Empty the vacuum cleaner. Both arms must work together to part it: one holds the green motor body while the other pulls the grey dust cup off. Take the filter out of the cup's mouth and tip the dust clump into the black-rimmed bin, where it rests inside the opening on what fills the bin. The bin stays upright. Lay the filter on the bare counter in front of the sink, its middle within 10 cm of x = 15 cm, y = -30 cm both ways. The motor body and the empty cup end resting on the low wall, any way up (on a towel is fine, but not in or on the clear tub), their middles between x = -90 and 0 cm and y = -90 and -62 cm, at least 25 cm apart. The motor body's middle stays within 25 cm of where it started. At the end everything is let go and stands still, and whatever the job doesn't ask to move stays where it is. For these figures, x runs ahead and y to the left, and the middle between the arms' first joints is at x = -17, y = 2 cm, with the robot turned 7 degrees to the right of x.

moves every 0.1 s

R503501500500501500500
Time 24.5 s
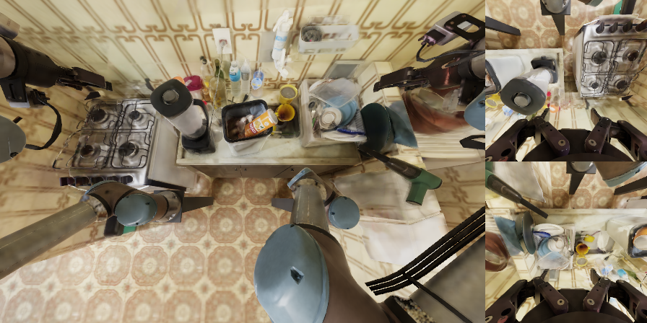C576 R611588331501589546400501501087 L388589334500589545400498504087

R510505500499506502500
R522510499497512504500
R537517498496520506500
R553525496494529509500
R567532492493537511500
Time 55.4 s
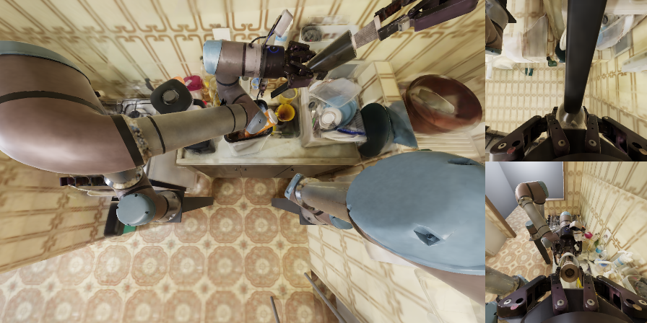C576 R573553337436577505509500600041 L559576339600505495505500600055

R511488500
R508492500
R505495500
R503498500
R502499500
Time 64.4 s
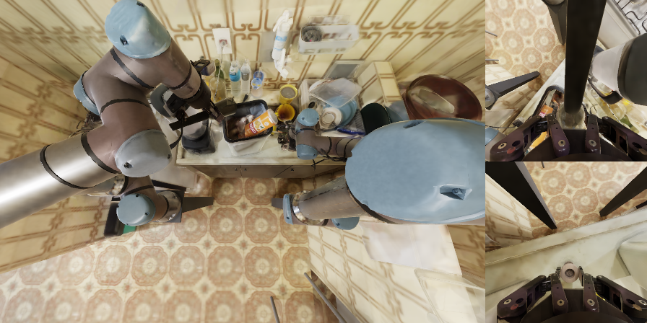C576 R566698326500600500404500527049 L477614326519597516436500576055

R500495500500500500540 L495500495477500525490
R500488500500500500531 L495500495477500525490
R500482500500500500516 L495499496477500525490
R500478501500500500507 L495499496477500525490
R500476501500500500507 L496499497483500519490
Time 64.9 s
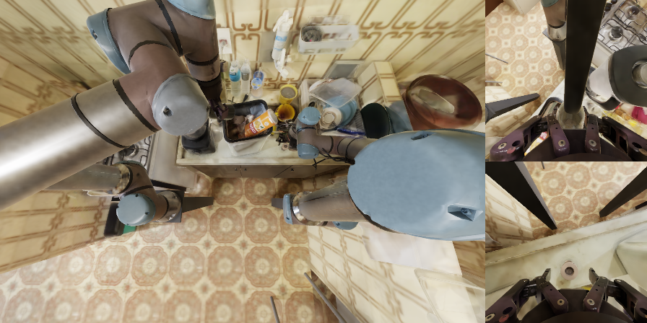C576 R566695326500600500404500527086 L475614325492599493436500576055

R500475501500500500505 L497499498489500513490
R500474500 L499499499494500507490
R500474500 L500500499497500503490
R500474500 L501499501503500496490
R500474501 L502499502508500490490
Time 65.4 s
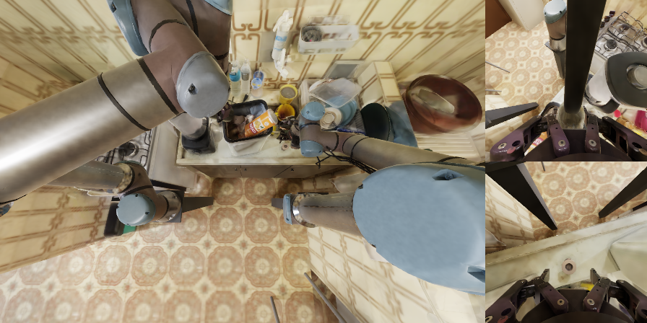C576 R566688326500600500404500527088 L475614324484598487436500576055

R500480501 L502499502509500490490
R500481501 L502498502511500487490
R500482501 L503499502512500486490
R500483500 L503499502512500486490
R500484500 L503498502512500486490
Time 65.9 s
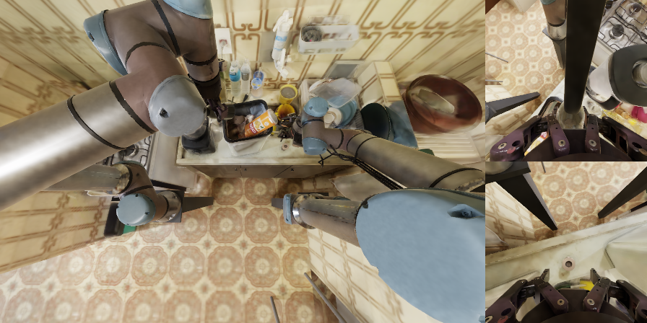C576 R566682326500600500404500527088 L476614325497600498436500577055

R500484500 L503498502512500487490
R500485501 L502498502511500487490
R500486501 L502498502510500489490
R500487501 L502499501510500489490
R500488501 L502499501509500490490
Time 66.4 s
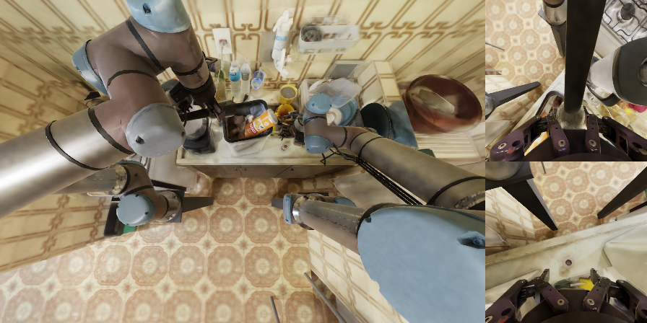C576 R566678326500600500404500527088 L476613326510599508436500577055

R500489501 L502499501508500491490
R500490500 L501499501507500492490
R500491500 L501499501507500493490
R500492500 L501499501506499493490
R500493501 L501499501505499494490
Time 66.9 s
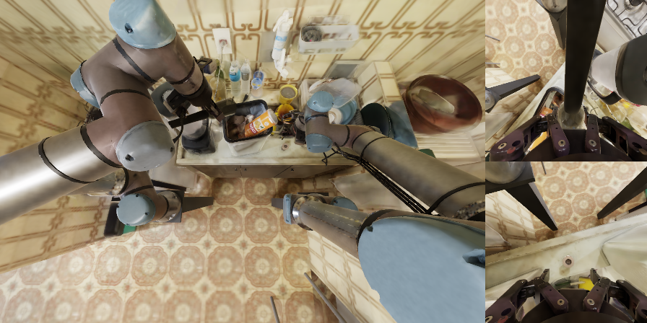C576 R566676326500600500404500527088 L477613326518597515436500577055

R500493501 L501499501505500495490
R500494501 L501499501504500495490
R500494501 L501499501504500495490
R500494500 L501499500504500495490
R500494500 L501499500504500496490
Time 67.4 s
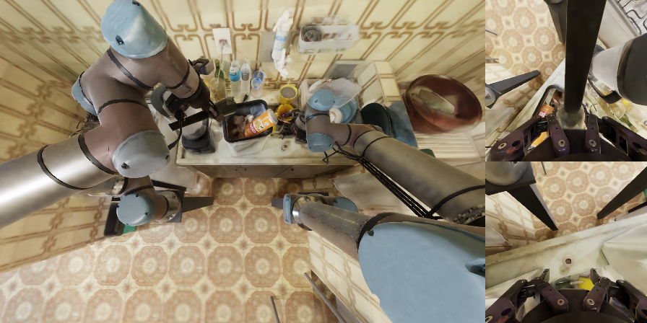C576 R566674326500600500404500527088 L477613326523595519435500576055

R500494500 L501499500504500496490
R500494501 L501499500504500496490
R500494501 L501499501504500496490
R500495501 L501499501504500496490
R500495501 L501499501503500496490
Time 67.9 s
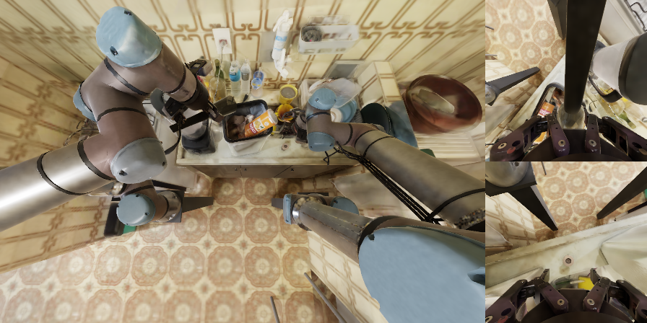C576 R566673326500600500404500527088 L477613327526594523436500576055

R500495500 L501499500503500496490
R500495500 L501499500503500496490
R500496500 L500499500503500497490
R500497500 L500499500502500498490
R500497501
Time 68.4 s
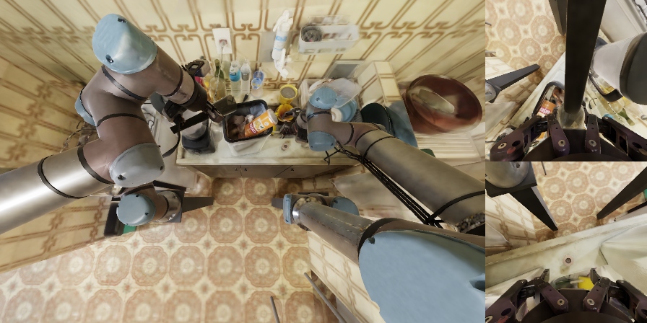C576 R566672326500600500404500527088 L478613327529592525436500576055

R500498501
hold
hold
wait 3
R501498501500501501500
R503493504499503501500
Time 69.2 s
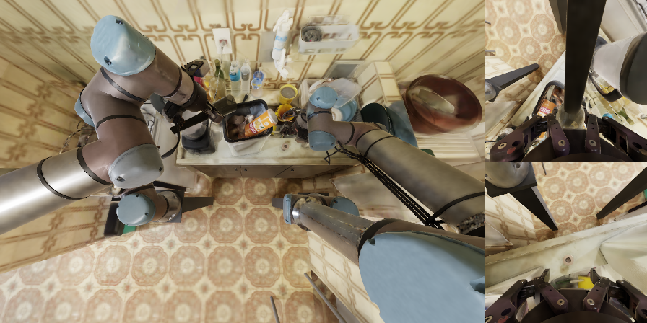C576 R566672326500600500404500527088 L478613327530592526436500576055

R507485509497506502500
R513475515495510504500
R518464519493514505500
R523452522491518506500
R528441523489521507500
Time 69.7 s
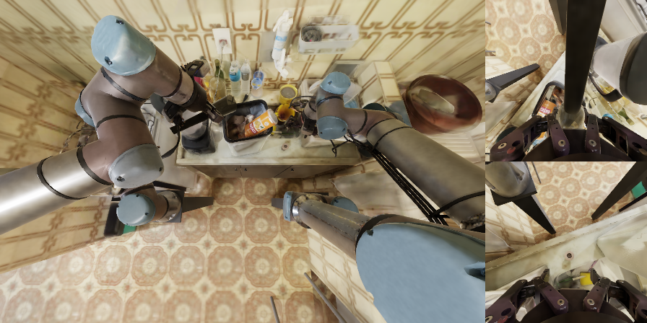C576 R570663330496600495407498538088 L477613327530592525436500576055

R532430522488524508500
R535420518487527510500
R537411513487529510500
R537405507486530511500
R535401501486530511500
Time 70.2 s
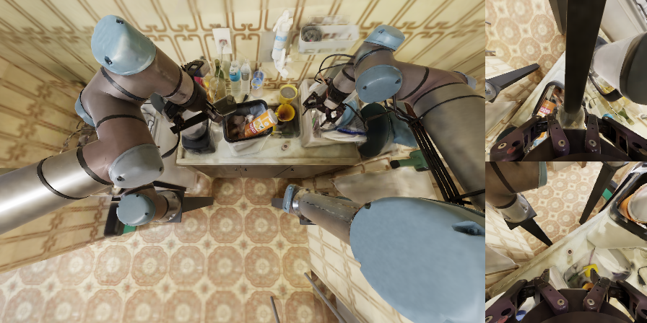C576 R581639335483597484422496562088 L478613327530592525436500576055

R532400495487529511500
R528402490487528511500
R524406486488527510500
R520414484489524509500
R515425484491521508500
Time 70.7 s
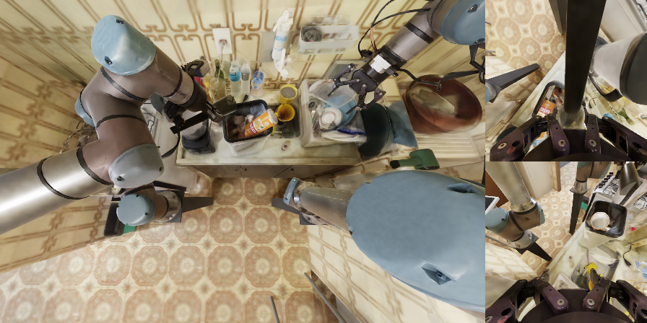C576 R589611333467592479443498582088 L478613327530592525436500576055

R511439485493517507500
R507455489495513505500
R504471492497509503500
R502483496498505502500
R501492498499503501500
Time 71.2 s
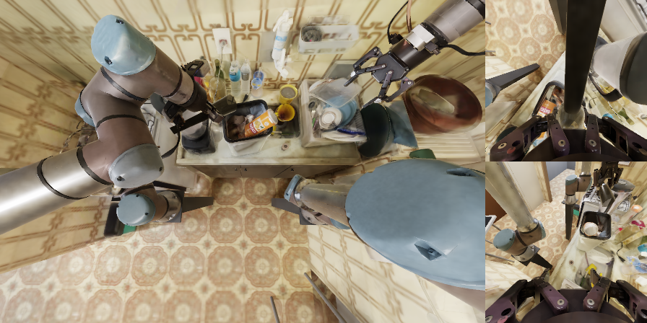C576 R591598329460589479453500588088 L478613327530592525436500576055

R501496499
hold
hold
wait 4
L510497503501501499490
L539490509502503497490
